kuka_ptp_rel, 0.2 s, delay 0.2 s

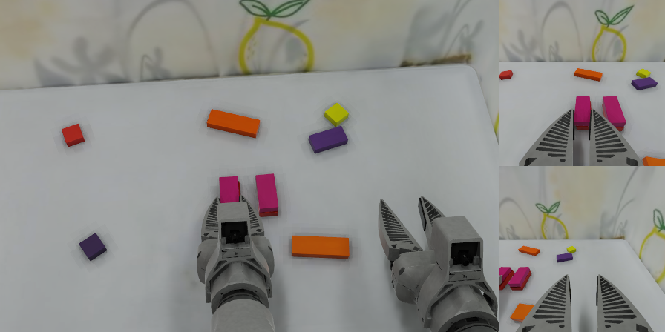R joints -101 -8 -4 -152 8 -40 -11, 404 -214 107, 86 -1 -51, -1 -100 -1, 48. L joints 78 -2 31 -125 -2 42 33, 464 30 37, 82 0 -57, 0 -100 -1, 28. Camera 68 36 880, 48 -4 -88, -9 -100 0

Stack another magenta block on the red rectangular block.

R: PTP_REL {A1 -0.01, A2 2.38, A3 -12.83, A4 7.04, A5 -7.32, A6 7.72, A7 -9.68}
R: GRIP(92.3)
L: PTP_REL {A1 0.12, A2 0.32, A3 -0.03, A4 -0.27, A5 -0.09, A6 -0.02, A7 -0.31}
L: GRIP(47.9)
